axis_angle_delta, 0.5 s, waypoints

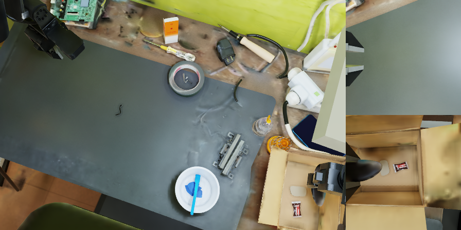R 311 -315 162, 1 1 -100, -13 99 0, 28. L 419 402 105, -1 -1 -100, -95 31 0, 20. Camera 157 -23 873, 25 10 -96, 36 -93 0

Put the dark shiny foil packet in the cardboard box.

right position: -0.2 -1.0 -7.4; rotation: -0.02 0.25 -0.97 3.2; gripper: 0.0
left position: 0.0 0.0 0.0; rotation: 0.00 -0.97 -0.26 0.5; gripper: 2.1
